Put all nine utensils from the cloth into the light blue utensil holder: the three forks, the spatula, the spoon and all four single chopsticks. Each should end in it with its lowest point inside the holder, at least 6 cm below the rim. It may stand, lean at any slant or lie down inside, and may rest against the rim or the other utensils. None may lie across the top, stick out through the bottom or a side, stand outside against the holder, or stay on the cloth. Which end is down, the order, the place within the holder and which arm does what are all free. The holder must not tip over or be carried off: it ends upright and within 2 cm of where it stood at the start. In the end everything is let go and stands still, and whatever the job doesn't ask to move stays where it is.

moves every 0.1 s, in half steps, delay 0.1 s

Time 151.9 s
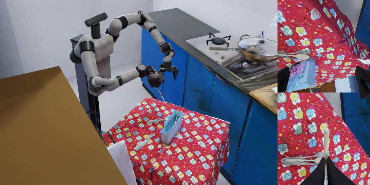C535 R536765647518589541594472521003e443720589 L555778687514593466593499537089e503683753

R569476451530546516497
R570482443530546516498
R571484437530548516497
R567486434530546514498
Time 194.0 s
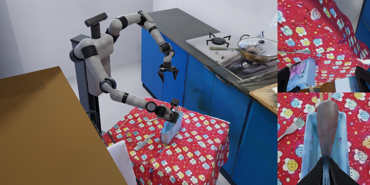C535 R557795604537570561586501448009e456731601 L555778687514593466593499537089e503683753

R507500507500500498510
R505502505
R503504505
R503502506
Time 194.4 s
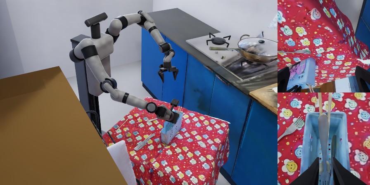C535 R557795605537570562585501448019e457731602 L555778687514593466593499537089e503683753

R503500505
R504500501
hold
hold
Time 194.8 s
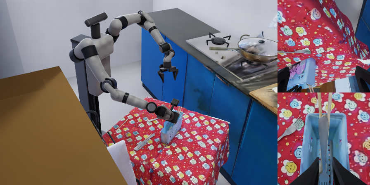C535 R558795605537569562586500448019e457731602 L555778687514593466593499537089e503683753

hold
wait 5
R495484491
R490466485
R485454478496498499500
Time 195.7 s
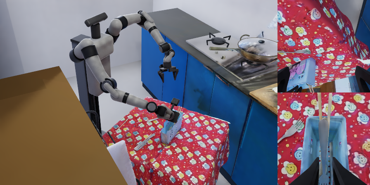C535 R558793605538569562586500448019e456731601 L555778687514593466593499537089e503683753

R477452475494494499500
R482462485491486495506
R482480500489478494506
R478496515483466492500
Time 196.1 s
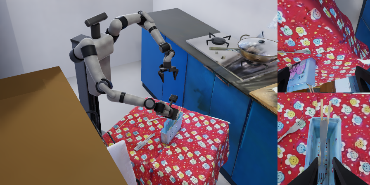C535 R555786602537570560588494453022e451729596 L555778687514593466593499537089e503683753

R477500521479458489500
R475502523475454489500
R477500521474452486500
R477502523476452487500
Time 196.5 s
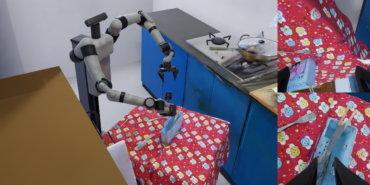C535 R551786606527576558596479482023e451728596 L555778687514593466593499537089e503683753

R477502521476454487500
R478502527474452486500
R478500527474452484500
R480498526476452485500
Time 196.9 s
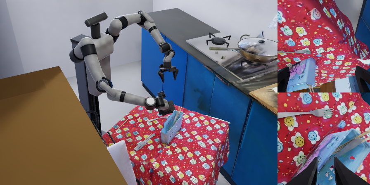C535 R546787609518584551593469518023e452727596 L555778687514593466593499537089e503683753

R482498526474452482500
R484498526474452482500
R484498528476452481500
R485502522476454481500
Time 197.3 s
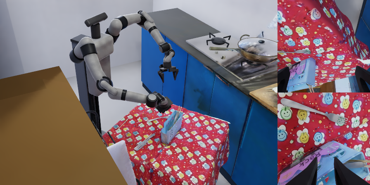C535 R541788614512591539573465558023e452726596 L555778687514593466593499537089e503683753

R484508526476452481500
R483516524476454481500
R484520528478454481500
R480528532480452481500
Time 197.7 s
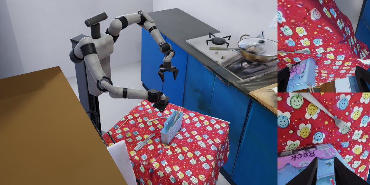C535 R539789618515595528548468582023e452727596 L555778687514593466593499537089e503683753

R478536529478452483500
R481530534480452481500
R485526536483452479500
R485526534483454479500e482516500
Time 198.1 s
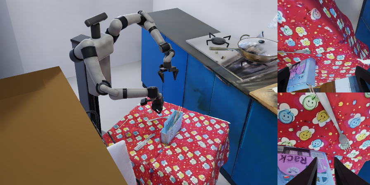C535 R534797622519597518512479597023e450733598 L555778687514593466593499537089e503683753

R483528534483454479500e482494487
R483524522480456481500
R489516505480462481500
R491520509486470486500e497456479
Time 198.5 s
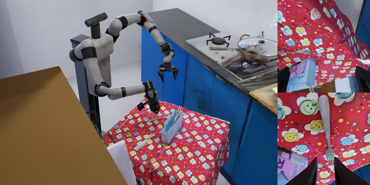C535 R530804630527595514474494596023e447734597 L555778687514593466593499537089e503683753

R492522511489476488500e502454484
R501522492491488493500
R504526488495496495500
R501520496e506484501
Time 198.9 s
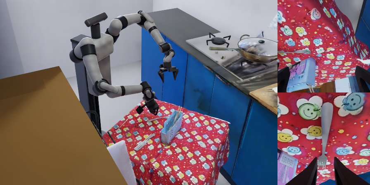C535 R529808631531594512464500593023e447729596 L555778687514593466593499537089e503683753

R497506506e506482499
R504494501
R512490498
R508494501
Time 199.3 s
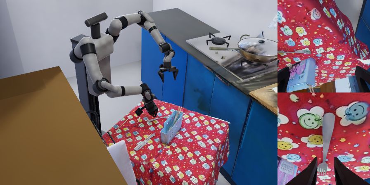C535 R528811631529595512463499593023e447728596 L555778687514593466593499537089e503683753

R508494501
R506496503
R504498503
hold
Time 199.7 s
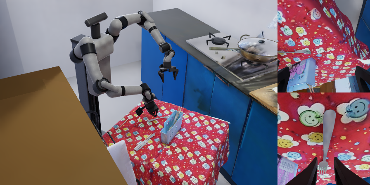C535 R529811631530595512463500593023e447728596 L555778687514593466593499537089e503683753

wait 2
R502518502500506500500
R503538505500512500500
R501548506502510500500e514504514
R493554509e518494515
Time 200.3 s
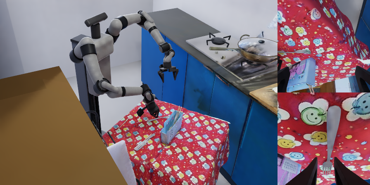C535 R531814631532594511467501595023e448729597 L555778687514593466593499537089e503683753

R494536499
R506512497
R500512502
R498512502e517478506
